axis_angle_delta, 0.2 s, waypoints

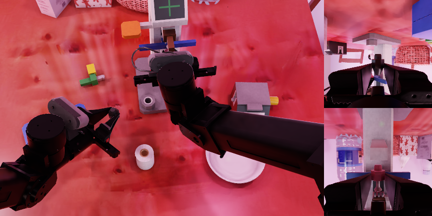R 442 -10 161, 95 15 -26, -16 99 0, 24. L 327 119 87, 74 -57 -34, 61 79 0, 24. Camera 0 0 711, 48 1 -88, 2 -100 0

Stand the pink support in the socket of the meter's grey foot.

right position: -2.9 -0.2 -0.3; rotation: -0.06 0.22 0.97 1.6; gripper: 0.0
left position: 0.0 0.0 0.0; rotation: -0.38 0.44 0.81 0.1; gripper: 0.0
